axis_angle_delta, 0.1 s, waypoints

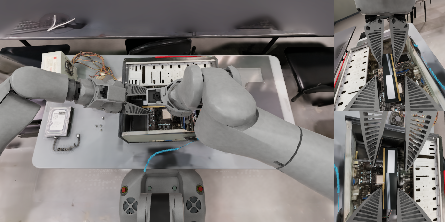R 493 -49 236, 30 17 -94, 95 1 30, 29. L 491 21 242, 12 -74 -66, -95 11 -29, 58. Base. Camera 261 -38 809, 33 0 -94, -1 -100 0

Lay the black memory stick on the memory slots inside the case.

right position: 0.0 -0.1 0.0; rotation: 0.18 0.63 -0.75 0.6; gripper: 0.0
left position: -0.7 3.1 1.4; rotation: 0.16 0.31 0.94 0.8; gripper: 6.0
base: 0.0 0.0 0.0
